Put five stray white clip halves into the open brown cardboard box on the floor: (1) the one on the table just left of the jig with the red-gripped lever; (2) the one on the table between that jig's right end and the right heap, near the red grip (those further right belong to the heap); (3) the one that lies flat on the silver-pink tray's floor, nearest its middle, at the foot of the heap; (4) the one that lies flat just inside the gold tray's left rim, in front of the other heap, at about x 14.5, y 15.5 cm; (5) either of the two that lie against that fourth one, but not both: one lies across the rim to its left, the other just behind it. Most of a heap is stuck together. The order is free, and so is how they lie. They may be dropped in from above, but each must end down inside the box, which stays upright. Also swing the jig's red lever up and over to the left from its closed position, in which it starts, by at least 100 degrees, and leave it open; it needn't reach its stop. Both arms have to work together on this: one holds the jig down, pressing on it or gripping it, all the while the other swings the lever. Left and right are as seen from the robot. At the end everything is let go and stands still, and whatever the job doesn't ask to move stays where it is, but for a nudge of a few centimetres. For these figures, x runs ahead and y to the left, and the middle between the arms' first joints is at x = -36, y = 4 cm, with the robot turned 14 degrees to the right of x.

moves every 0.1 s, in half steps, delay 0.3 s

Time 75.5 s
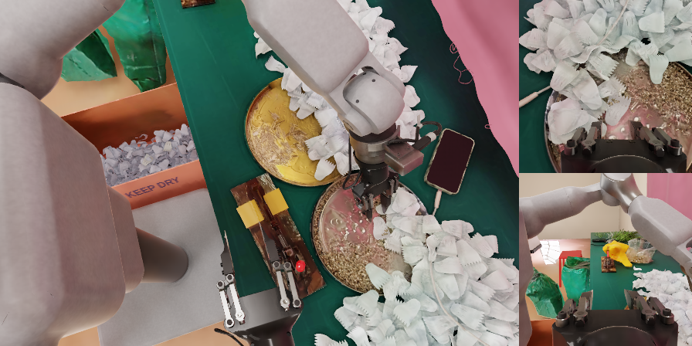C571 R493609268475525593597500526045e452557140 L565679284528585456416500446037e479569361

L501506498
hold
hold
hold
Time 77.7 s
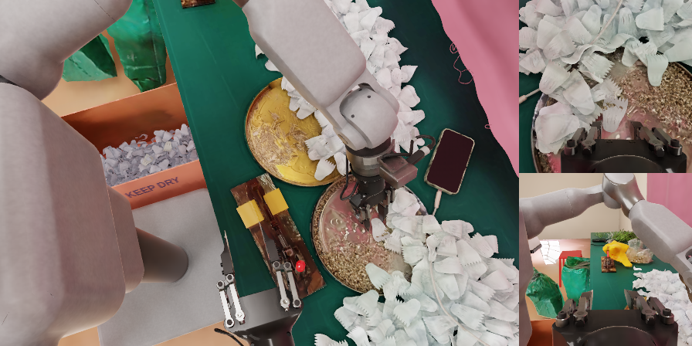C571 R493609268475525593597500526045e452557140 L564683280529585456416501446037e481571359

L494504500
L494502500
L494502500
L494504500
L496504501
L496502501
L496502501
L496504501
L496502501
L498502499
L497502501499500502494
L496502501499500502494
L497502501500500500488
L498502499502500501488
L497502501502500501488
L499502502500500500488
L499502502500500500494
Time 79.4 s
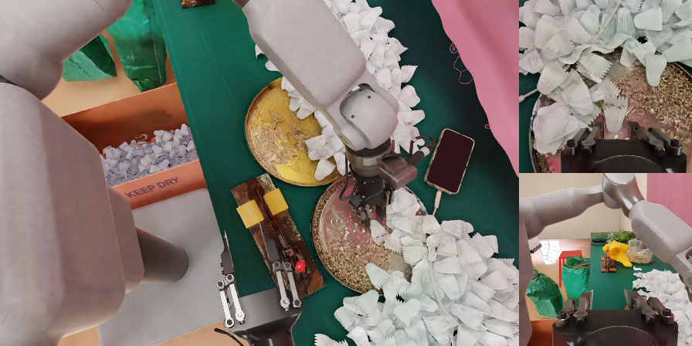C571 R493609268475525593597500526045e452557140 L564683280528585456415500447028e481571359

L497502501500500500494
L490498505500500500494
L480496510500500500504
L477478513
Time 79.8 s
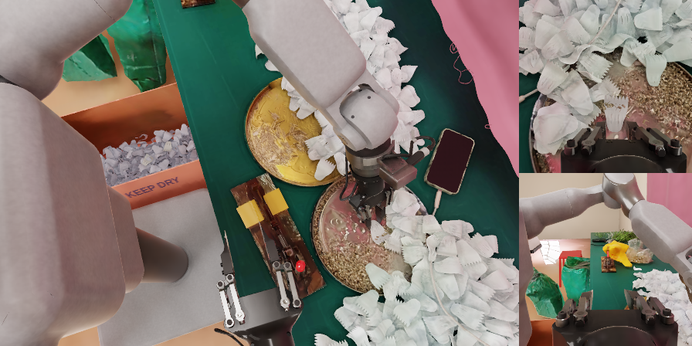C571 R493609268475525593597500526045e452557140 L564683280528585456415500447026e481571359

L480460510
L483440507
L480432504
L480428504
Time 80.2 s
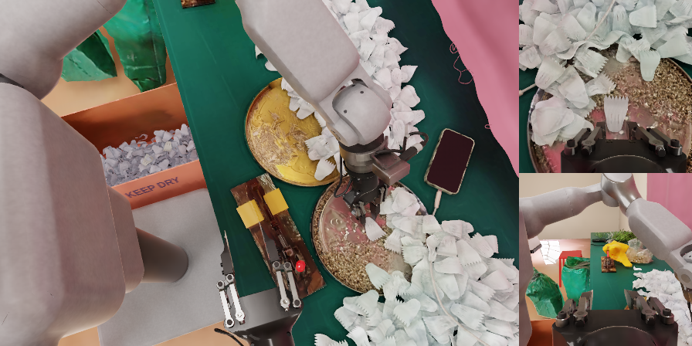C571 R493609268475525593597500526045e452557140 L561681282528585456415500447026e479568362

L480428504e470440500
L487454500e484456492
L497482503
L496504501
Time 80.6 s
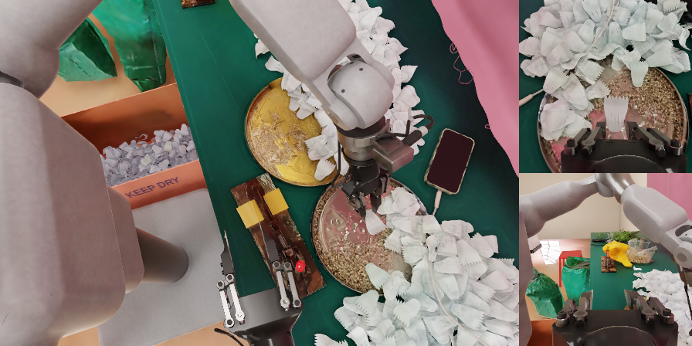C571 R493609268475525593597500526045e452557140 L557669283528585456416500446026e474561364

L496502499
hold
hold
L498500499e499500502
